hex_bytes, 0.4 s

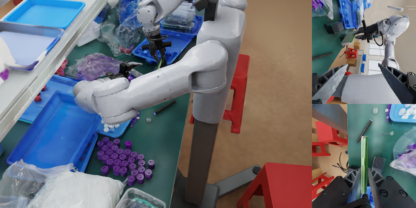R 24 855 1214, 23 97 -11, -95 25 17, 15. L -60 764 997, 74 12 66, 6 -99 12, 81. Camera 1024, 0 68 73, 100 0 0

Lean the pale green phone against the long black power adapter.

5E289A97C93D7FF9BAFFF7FD7FA8028077FC800000
